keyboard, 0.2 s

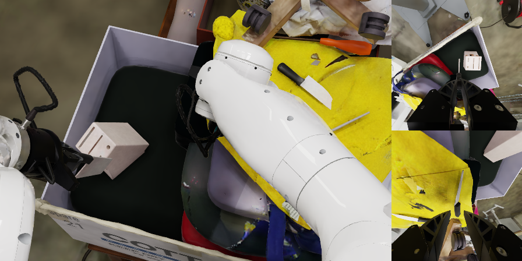R 69 811 458, 6 87 49, -93 -12 34, 28. L -197 820 322, 35 90 27, -70 6 71, 12. Camera 1258, 0 91 41, 100 0 0

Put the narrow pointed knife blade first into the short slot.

R> a3 f5 w2 q4 l9 x1 L> a22 f6 w29 x12
